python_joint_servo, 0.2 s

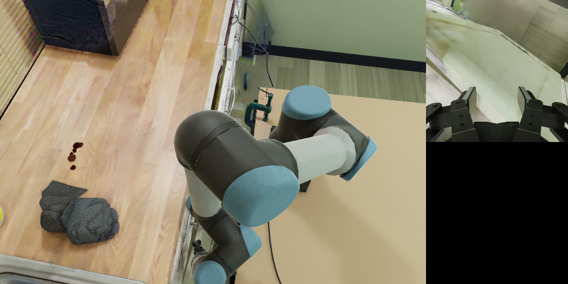R joints -132 -34 127 -170 -114 201, 231 308 -220, 17 -41 -89, -45 77 -45, 50. Camera 136 656 959, 9 -55 -83, -99 -16 0
arm.servo_j([-2.303, -0.599, 2.216, -2.973, -1.988, 3.513])
arm.gripper.move(0.050)

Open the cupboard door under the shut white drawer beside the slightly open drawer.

arm.servo_j([-2.312, -0.583, 2.224, -2.999, -1.991, 3.504])
